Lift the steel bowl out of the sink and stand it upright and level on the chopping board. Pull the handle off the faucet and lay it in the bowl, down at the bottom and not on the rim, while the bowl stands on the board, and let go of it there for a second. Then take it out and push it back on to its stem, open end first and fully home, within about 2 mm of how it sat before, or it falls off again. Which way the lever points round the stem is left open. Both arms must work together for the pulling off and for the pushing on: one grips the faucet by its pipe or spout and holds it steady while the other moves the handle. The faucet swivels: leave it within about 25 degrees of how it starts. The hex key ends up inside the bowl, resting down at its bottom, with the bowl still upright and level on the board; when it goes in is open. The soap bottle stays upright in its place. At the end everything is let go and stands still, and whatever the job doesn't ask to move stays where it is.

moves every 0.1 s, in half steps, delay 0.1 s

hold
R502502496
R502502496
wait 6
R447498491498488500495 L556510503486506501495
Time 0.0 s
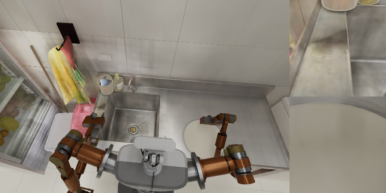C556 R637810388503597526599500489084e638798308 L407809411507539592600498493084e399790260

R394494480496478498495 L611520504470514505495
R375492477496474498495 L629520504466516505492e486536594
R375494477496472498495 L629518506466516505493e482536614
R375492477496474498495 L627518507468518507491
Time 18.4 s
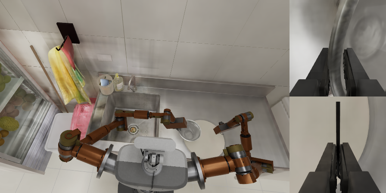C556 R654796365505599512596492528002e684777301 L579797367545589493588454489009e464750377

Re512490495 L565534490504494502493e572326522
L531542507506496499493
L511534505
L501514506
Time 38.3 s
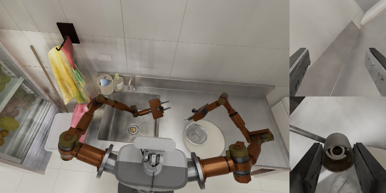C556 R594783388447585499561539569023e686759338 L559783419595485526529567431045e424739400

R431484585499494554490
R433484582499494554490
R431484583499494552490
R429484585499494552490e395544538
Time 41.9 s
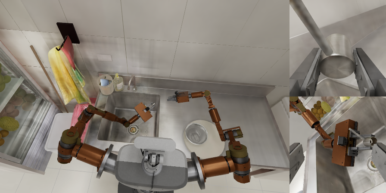C556 R549765421406534508529562573056e650777348 L525801431576484563564534431024e403760388

R375502539516534501500 L410546550466466483490
R377498541516534501500 L408542552466466483490
R377500539516534501500 L407536557468464483490
R377498539516536501500 L409532556468464483490
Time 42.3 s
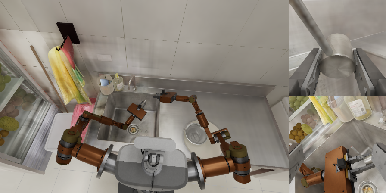C556 R526766429411532534546555570056e635784346 L507810442558492581582511443023e396768381

R377496537516536501500e363520476 L407530559468466481490e461522469
R379498539518534500500e357512471 L409526560468468483490e463518471
R377498537516532503500 L411528560468466483490
R391500538512526501500 L442520566477476488490
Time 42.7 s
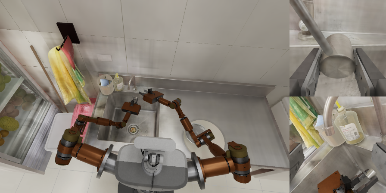C556 R497766439426524563566546560056e605787342 L485817456531509595594486470023e388771376

R403504539508520499500 L474510569487488493490
R422506543506512499500e442462529 L496500565496494496490
R434506544e472458551 L507496558
R450504549 L507496532
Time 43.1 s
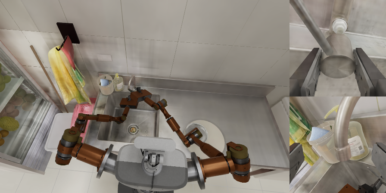C556 R478767449435520573573544553056e585782342 L479819470523516596596479481023e389770378

R458510548502502500500 L503498508e502504496
R474504524 Le497506492
R492500505e505492516
Re511496511
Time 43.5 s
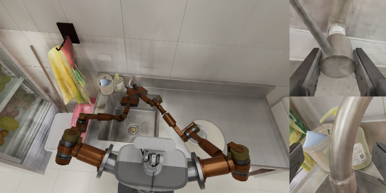C556 R471769456436520574573543553056e580776348 L480818473523516596596479481023e391770378

hold
hold
hold
hold
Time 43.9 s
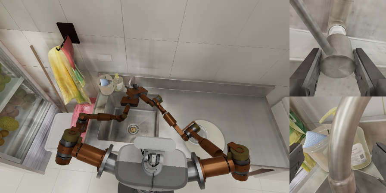C556 R471769457436520574574543553056e581775349 L480818473523516596596479481024e391770378

hold
R500500500500500500476 L500502500496504500490
R500500500500500500476 L500506500494506501490
R500500500500500500460 L498504502
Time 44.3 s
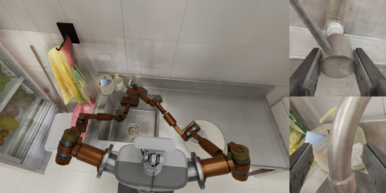C556 R471769457436520574574543553037e581775350 L480819473524517595596479479024e390770378

R500500500500500500466e509498507
R500498500498500502482e509498507
R502500500498500502482
R500500500500500500482
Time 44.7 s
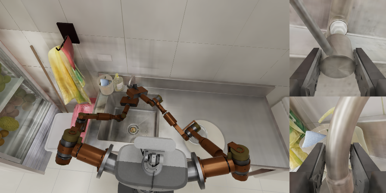C556 R472769457436520574574542553018e582775350 L480819473525518595596479479024e390769378

L501500506
L501500510
L503498512
L503498510
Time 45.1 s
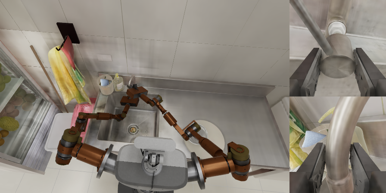C556 R472769457436520574574542553018e582775351 L480819474525519595595479479024e390769379

Re513494515 L503500508
Re516494517 L503500508
L501500508
L501500506
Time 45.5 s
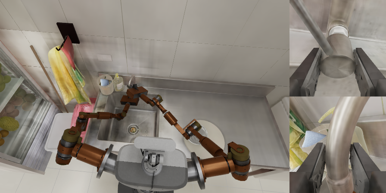C556 R472769457436520574574542553018e584774352 L480819476525519595595479479024e391768380

L502500504
L503500506
Re513494515 L501500506
Re513494515 L501498506
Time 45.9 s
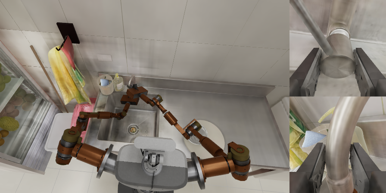C556 R472769457436520574574542553018e584774353 L480819477525518595595479479024e392768380

L502500504
L502500504
L500500504
L500500504
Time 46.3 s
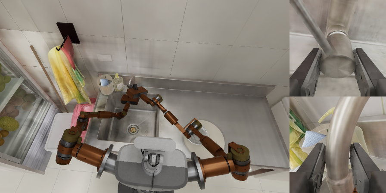C556 R472769457436520574574542553018e585774354 L481818478525518595595479479024e392768380

L501500506
L501500506
Re511494511 L500500504
Re511494513 L500500504
